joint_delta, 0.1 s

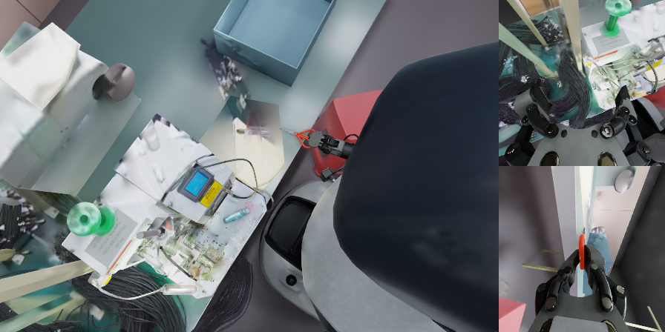R joints -105 -41 26 -81 -174 57 59, 180 -266 10, 97 17 -15, 15 4 99, 8. L joints 101 -53 -145 -120 11 -32 -80, 357 450 373, 76 -30 -57, -38 -92 -1, 121. Camera 227 76 975, 9 -15 -98, -86 -51 0

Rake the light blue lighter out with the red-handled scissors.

R386418709523526503319492
